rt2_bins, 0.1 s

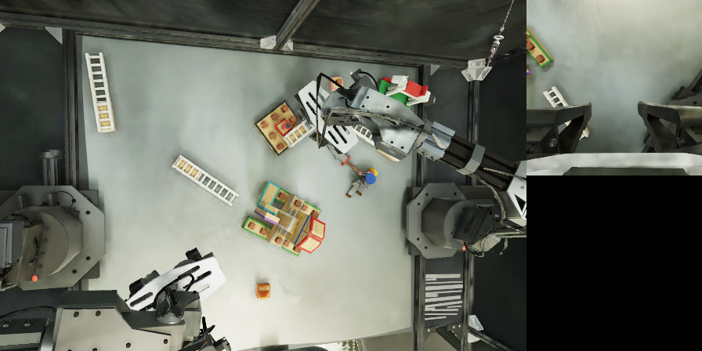R 232 -64 64, -3 -4 -100, 76 64 -5, 36. L -29 223 175, -2 0 -100, -46 89 1, 53. Camera 144 198 711, -3 -24 -97, 1 -97 24

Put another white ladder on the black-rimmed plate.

0 123 129 147 128 128 134 90 145 122 117 129 127 147 2
